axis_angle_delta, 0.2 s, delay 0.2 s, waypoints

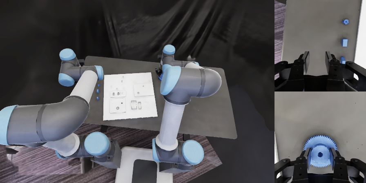R 596 -118 32, 0 0 -100, 17 -99 0, 31. L 399 447 143, 0 0 -100, 17 -99 0, 28. Camera -151 37 1080, 48 3 -87, 8 -100 1

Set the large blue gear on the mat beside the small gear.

right position: 0.0 0.0 1.7; rotation: -0.10 0.49 0.87 0.3; gripper: 4.8
left position: 0.0 0.0 0.0; rotation: -0.18 -0.70 0.69 0.2; gripper: 2.8
